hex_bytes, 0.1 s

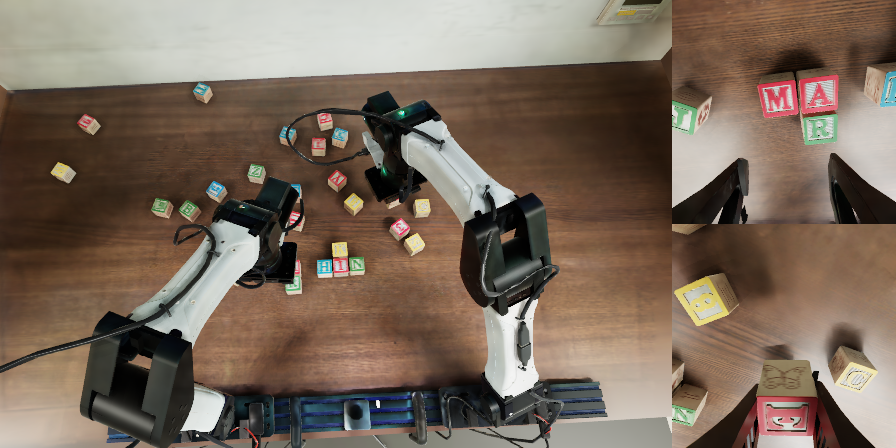R 106 821 379, 1 100 -2, 91 0 42, 29. L -123 821 218, -1 100 -2, 100 0 -3, 52. Camera 908, -1 93 36, 100 1 0

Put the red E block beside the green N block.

7B07B47F67FD7FB71ADDC8047A57F7804808853766
